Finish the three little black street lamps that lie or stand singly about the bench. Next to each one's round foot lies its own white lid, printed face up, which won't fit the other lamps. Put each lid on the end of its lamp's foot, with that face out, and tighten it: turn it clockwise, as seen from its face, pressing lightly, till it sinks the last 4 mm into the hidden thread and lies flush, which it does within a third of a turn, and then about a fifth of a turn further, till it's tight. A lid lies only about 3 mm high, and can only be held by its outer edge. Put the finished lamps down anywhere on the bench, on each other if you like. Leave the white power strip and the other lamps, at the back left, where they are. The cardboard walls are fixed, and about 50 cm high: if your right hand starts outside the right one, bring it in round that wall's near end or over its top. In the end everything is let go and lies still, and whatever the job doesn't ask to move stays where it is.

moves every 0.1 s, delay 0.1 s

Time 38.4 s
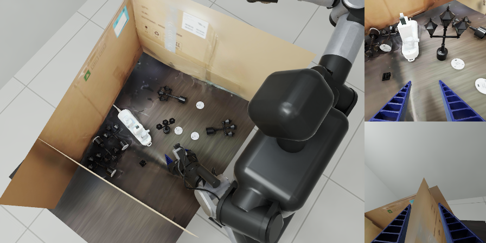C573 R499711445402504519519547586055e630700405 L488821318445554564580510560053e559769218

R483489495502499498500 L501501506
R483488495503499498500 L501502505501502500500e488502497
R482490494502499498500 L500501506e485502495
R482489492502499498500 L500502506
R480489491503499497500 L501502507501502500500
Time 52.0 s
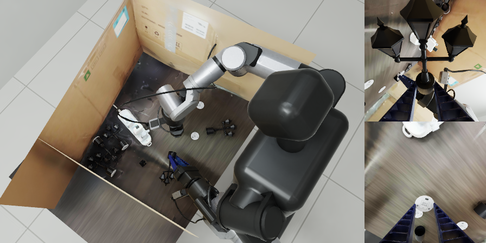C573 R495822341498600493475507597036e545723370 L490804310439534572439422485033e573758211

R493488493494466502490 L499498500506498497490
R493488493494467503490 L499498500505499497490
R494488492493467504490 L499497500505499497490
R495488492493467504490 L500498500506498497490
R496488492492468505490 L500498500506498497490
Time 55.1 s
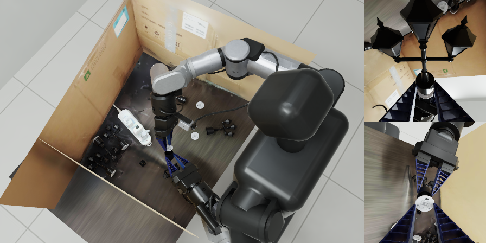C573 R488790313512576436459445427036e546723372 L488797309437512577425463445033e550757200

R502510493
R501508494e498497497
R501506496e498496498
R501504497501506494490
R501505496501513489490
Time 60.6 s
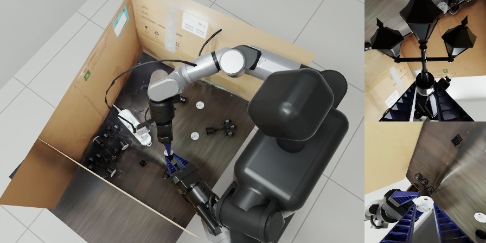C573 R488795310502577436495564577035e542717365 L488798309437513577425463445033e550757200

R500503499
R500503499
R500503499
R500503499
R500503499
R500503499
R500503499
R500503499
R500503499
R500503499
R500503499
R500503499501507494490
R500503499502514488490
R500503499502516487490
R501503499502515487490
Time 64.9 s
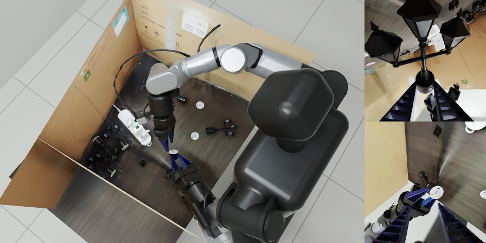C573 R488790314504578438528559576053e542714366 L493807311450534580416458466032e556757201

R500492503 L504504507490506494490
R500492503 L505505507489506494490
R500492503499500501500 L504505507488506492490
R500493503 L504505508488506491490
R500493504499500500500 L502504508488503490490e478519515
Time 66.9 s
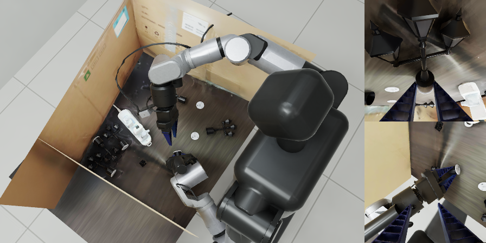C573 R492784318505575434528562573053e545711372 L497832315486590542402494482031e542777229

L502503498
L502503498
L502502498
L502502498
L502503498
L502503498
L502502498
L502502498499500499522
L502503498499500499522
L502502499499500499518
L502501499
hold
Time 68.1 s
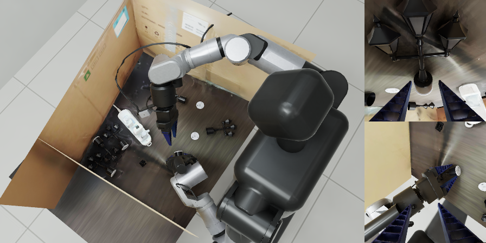C573 R491783318505575434528562573053e545710373 L497833315487590541402494482052e542777229

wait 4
R498500499500504501500 L501496500
R495499499501507501500 L501491501
R490497498501514502500 L501483505500498501500
R486496496501521503500 L502477508499497503500e488501502
R485494499500525503500 L508478515498497505500e487502509
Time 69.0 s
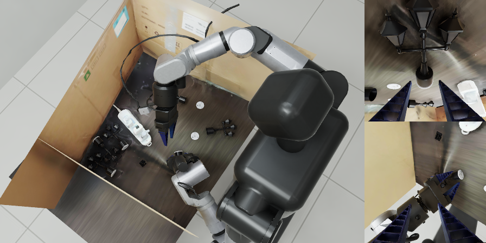C573 R487782317491576435539563567053e548706378 L498828315486591539402494479053e542777231

R484494499499526504500 L511483519496498507500
R483493504497526504500 L517490527494500508500
R483493507496525504500e515486513 L518496531493502510500
R481491513495525504500e513487510 L519504533490511511500e477503536
R481490514494523505500 L519509533486518511500e466500539
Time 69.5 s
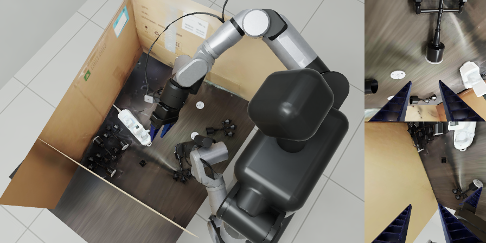C573 R475777320454570445562569537053e557696387 L505823326472591529405477481053e539779243

R481490519494521505500 L511509529483528511500
R483491521494519504500 L510510527482536508500
R483491524495517504500 L504508521482539506500
R484491525495514503500 L503507517482541503500
R485491527496513503500 L500504511484542501500e457479527
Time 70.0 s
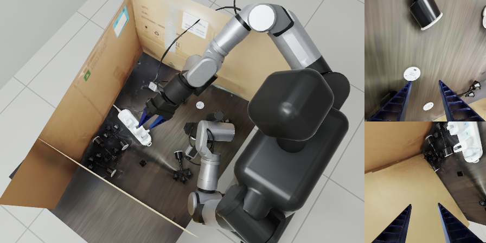C573 R465771330431560459564577505053e561692389 L512828339473595518418468547053e522776262

R485491528496513503500 L500502507485542499500e457475524
R486491529497511503500 L498497504486541498500
R485490531498510503500e508507509 L502495500487540496500
R486491531498510502500e508507509 L502493494489534495500
R487491529497509502500 L503491491490529494500e474476512
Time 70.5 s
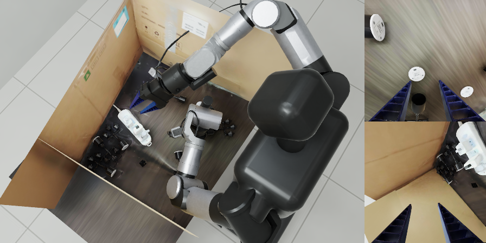C573 R457765345421554471558580488053e564692392 L514828341489599507477491597053e505765273

R491493523499506501500 L503492492493519495500e476477509
R494497517500504500500 L499493495496512497500
R497499508 L500497497498506498500
R500501503 L498499500
hold
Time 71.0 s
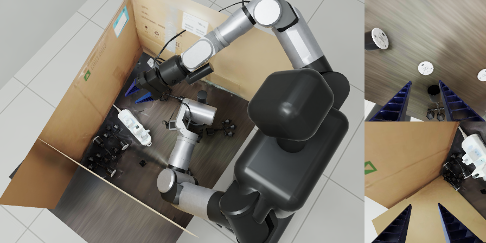C573 R453762353418552477556581482053e565692393 L516825337498600499503501600053e498758276

R501502501
R501502501
R501502501
R501502501
R501502501
R501502501
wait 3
L500504500
L500508500
L502515500501500501500
L503519500e495495499
L503519498e493493501
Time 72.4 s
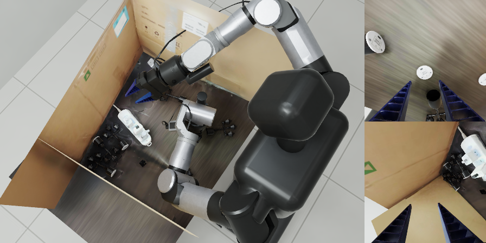C573 R453763353418552477556581482053e565692393 L516829338497600500502500600053e498759276

L497516499
L501512499
L502509499
L502506500
L502505500
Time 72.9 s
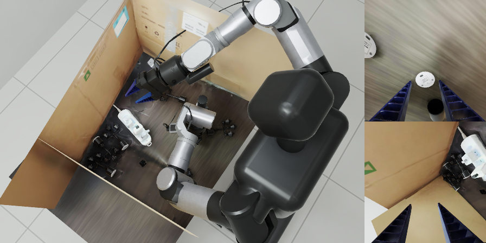C573 R453763353418552477556581482053e565692393 L515836337496600500502500600053e497758276

L502504500e496495501
L502503499e495494501
hold
hold
hold
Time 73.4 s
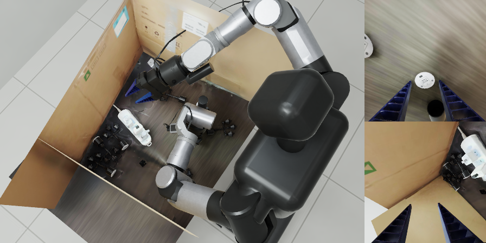C573 R453763353418552477556581482053e565692393 L516836338496600500503500600053e496756277

hold
L500502499500500500478
L500502499500500500478
L500500499500500500488
L501500499500500500495
L501498499500500500495
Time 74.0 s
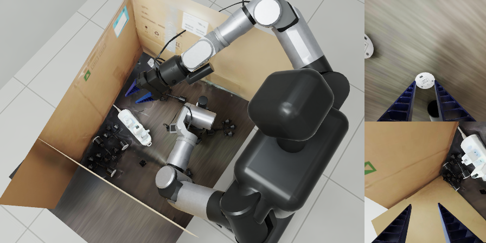C573 R453763353418552477556581482053e565692393 L516836337496600500503500600036e496756277

L501496499500500500495
L501497500500500500505
L501498501
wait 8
R500499507500504501500 L500498500500500500490
R500499514501507501500 L499496500
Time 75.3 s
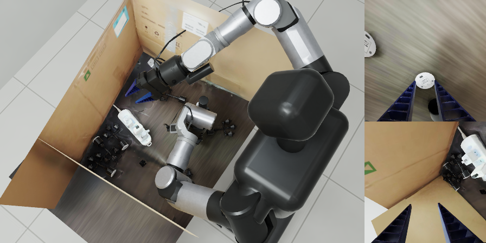C573 R453763354417552478556581481053e565692393 L516835337496600500503500600036e496756277

R501499526501513501500 L498493502500498500490
R501496536501518502500 L496490502500496500490
R505497542500520501500e511502508 L494487505501493499490
R507496544498520499500e513506511 L491486507501490498490
R510497541493520496500 L487486511502484497490e492490502
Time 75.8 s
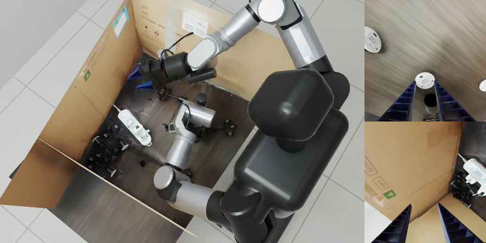C573 R455762372414551504547582467053e568690395 L515830339497600501495499600036e494755277

R512496537492518495500 L483487513502480496490e492489502
R513497530493516493500 L480487515502480496490
R515500524493514490500e506489499 L482489515502478495490
R515500516493511489500e505492500 L482490515502478494490
R516501512491512489500 L483491514502478494490
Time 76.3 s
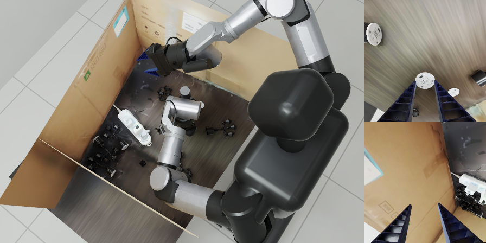C573 R463763389427565521544569442053e571685395 L507824346505600504459498591036e492751278

R518503507492511487500 L483490514502477493490
R520506504492511486500e499498498 L483490515502476491490
R524509499492512484500e498509503 L481490515501474489490
R527514492490512483500 L481489515501473488490
R527517486492511483500 L481489514501474488490
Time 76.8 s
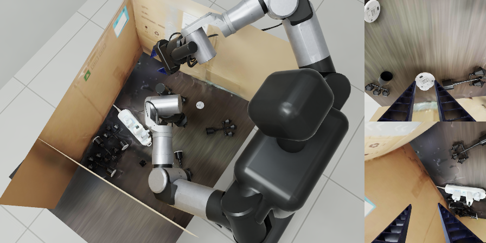C573 R476768391454586522545544423053e571683393 L498818353518598512423507564036e491750279

R529520484493511483500 L483489512501475487490
R529521479495510484500e487520499 L485489511501477486490
R530523478496510484500e486524500 L486489509501479486490
R530527471495509485500 L487489508501480486490
R530527472497509487500 L488489507501482485490
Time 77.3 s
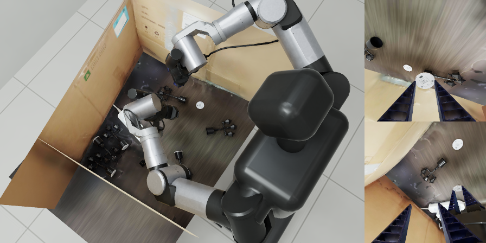C573 R493780381488597519538522410053e564690391 L491812359535590525408528527036e490748279

R531529471499508487500 L490489505501484485490
R532531470500507487500 L491489504500485486490
R532531469501507489500e484524491 L492490503500487486490
R532532469502507490500e485527491 L493490502501488485490
R531533465501506491500 L495490500501489485490
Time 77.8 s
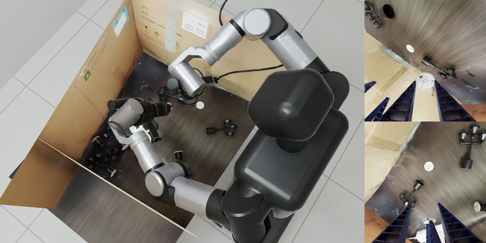C573 R509796367512597519527515405053e555698385 L487805362550578537415553503036e489746280

R530532465502506491500 L495490499501490486490
R531533468504505492500 L496489499502491487490
R530534467505505493500 L496489498502492486490
R528531469504504494500e489535480 L497492496501494487490
R524528473504504495500e493537483 L498492497501495489490
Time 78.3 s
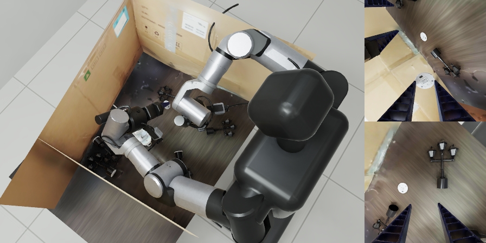C573 R525813349528593523519518403053e547710375 L486799362562562548432573493036e488744280

R517520478502503497500 L499494498501497493490
R510513484502502498500 L499497498501498495490
R504506494
R501502498e501506500
hold
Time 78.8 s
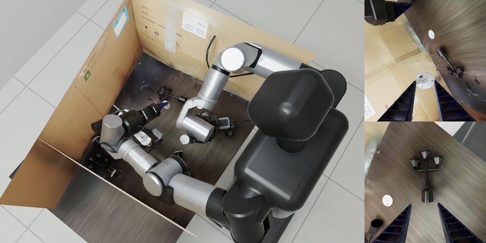C573 R532821342533591526516521404053e544720369 L485797361565555552441580491036e488742281

hold
hold
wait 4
R501505500
R503509501
R505516502
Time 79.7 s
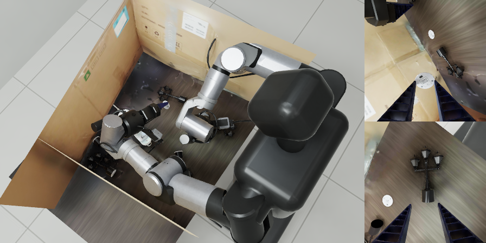C573 R531822342533591525515521404053e545722370 L485797361565555552440580491036e488742281

R506520502
R505520502e507523503
R504519501e509525503
R504516498
R502512498
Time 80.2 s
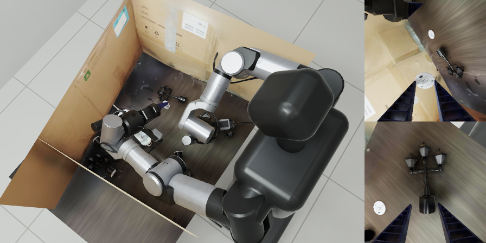C573 R533831343533591526515522404053e547730370 L485797361565555552440580491036e488742281

R501507500
R501504500e505509502
R501503500e504508502
R502501498
hold
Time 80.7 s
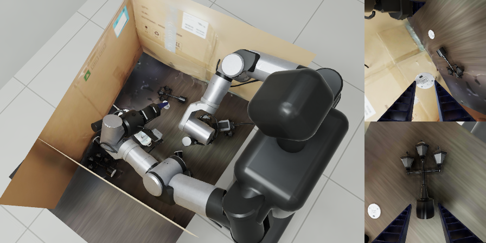C573 R534834343533591526515522404053e548734370 L485797361565555552440580491036e488742281

hold
R500500499499499500460
R500500499499499500460
R500500499500500500461
R500500499500500500469
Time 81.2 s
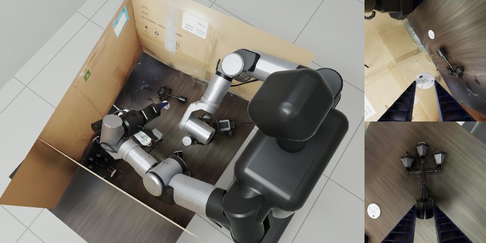C573 R534834343533591525516521404032e549734370 L485797361565555552440580491036e488742281

R500500499500500500469
R500500500500500500469
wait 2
R499494500 L501493501498498497490
R499488500500499500490 L502485502497497493490
R495474504501494500490 L503474503495495489490
R492462508502490499490 L504465504491493484490e496494499
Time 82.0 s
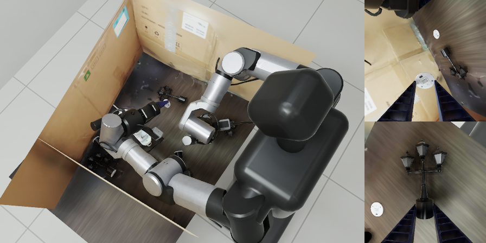C573 R534830343533591526518521404032e548731371 L486792362568551552448584486036e487742282

R485454513504486500490e495475505 L505465504492494485490
R482452516505484500490e494471503 L504470504492495486490
R479452518506484502490 L505475504494496488490
R477453520508484503490 L505478505495496490490e498498499
R477455522509486504490 L506483505496497492490
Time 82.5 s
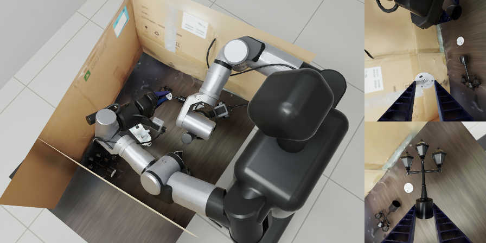C573 R526807352524588542542530414032e546717373 L489776364575540553474591469036e486738282

R476456523509488506490 L505488504495498494490
R474459525509491511490e503456502 L506490504496498494490
R473461526509493514490e506454502 L506490504497499495490
R475464529509496517490 L506494504498499497490
R475468527508499521490 L506496505498499497490
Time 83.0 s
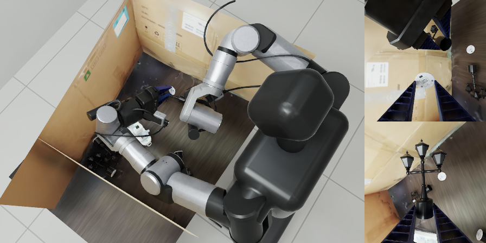C573 R512785365500581558547551428032e547698374 L492770366577535553485591462036e486739282

R479475523505501521490 L505499504
R481480521502503522490 L504500504
R488488515501503517490 L503500503
R494494509500502510490 L502502501
R497498504500501504490 L501502500e497498497
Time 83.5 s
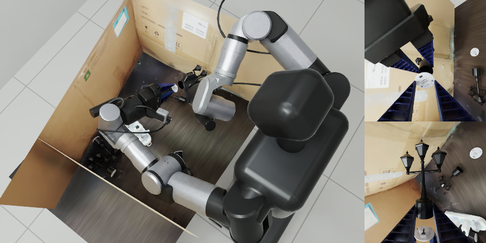C573 R502775375475573564521569430032e553691380 L495769368578534553487591461036e487740283

Re501505504 Le497497498
Re501505503 L499504499
hold
hold
hold
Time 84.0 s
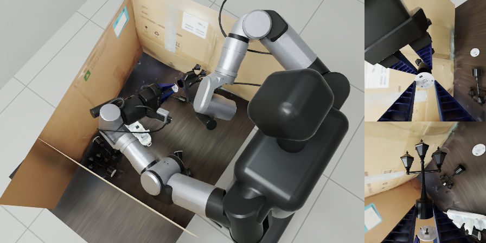C573 R502774376474572564520569430032e553692382 L495769368578534553488591461036e486739282

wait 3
L501501502
L503502504
L505502507
L507503508
L507503507
L507503506
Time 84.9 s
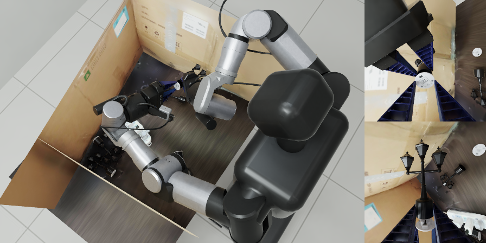C573 R502774376474572564520569430032e553692382 L497770371577534553487591461036e487740283

L506503504
L505503503
L504502502506503504490
L504503502512506509490
L504503502521510515490
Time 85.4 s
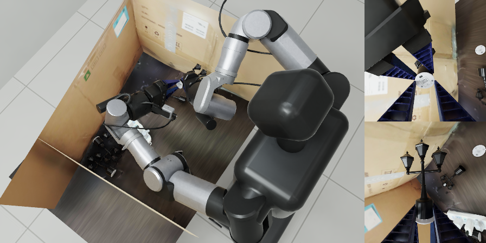C573 R502775376474572564520569430032e553693382 L499771373577534553481593467036e488740284

R498499499 L504503502528513520490
R497498498 L503502501529514521490
R497498498 L502502500529514522490
R497498497 L502503500528513522490
R497498497 L502502501529513522490
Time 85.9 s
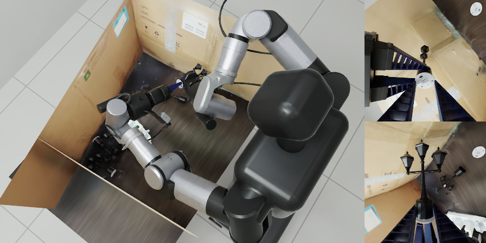C573 R503775377475572565520569430032e554693382 L500772373577536553445580525036e489740286

R497498498 L501502501530514522490e499494503
R497498498 L499502500529514521490e499492505
R498498498 L499503500523511518490
R498498498 L499502500519508515490
R498498498 L500502500510504508490
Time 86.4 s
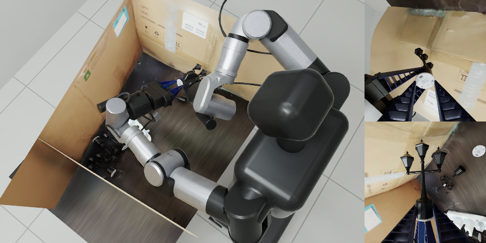C573 R502775376474572564520569430032e553693382 L500772373575537554435529570036e489738287

R498498498 L499502500
R498498498 L499502500
R498498498 L499502500
R499499499 L500503500
R499499499 L500503500
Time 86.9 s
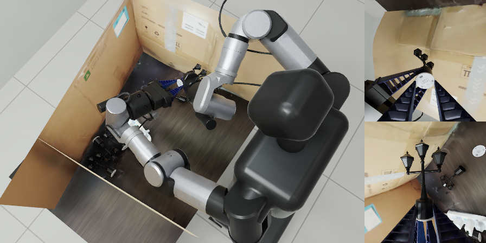C573 R502775376474572564520569430032e553693382 L500772373575537554436523573036e489738287

R499499499 L499503501
R498499499 L499503501
R498499499 L499503501
R499499499 L499503501
R499499499 L500503501
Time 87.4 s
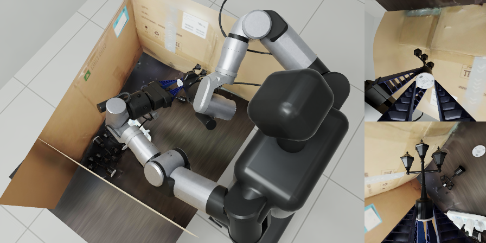C573 R502775376474572564520569430032e553693382 L500772373575537554436523573036e489738288

R499499499 L500503500
R499499499 L499503500
R498499499 L499503501
R498499499 L499503501
L499503501
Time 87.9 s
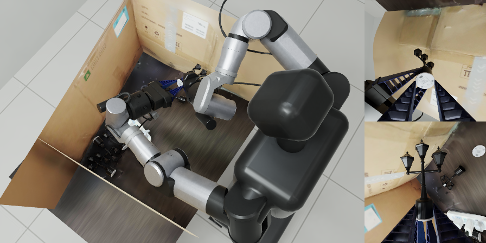C573 R502775376474572564520569430032e553693382 L500772373575537554436523573036e489738287

L500503500
L500503500
L500503500
L500503501
L500502501506503505490
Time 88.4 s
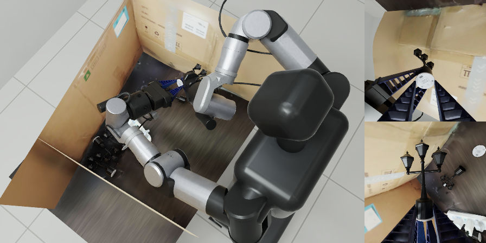C573 R502775376474572564520569430032e553693382 L500772373575537554436523573036e489738287

L500501501513506510490
L500502501518508514490
L500502501522510517490
L500502501519508515490
L500502502515506512490
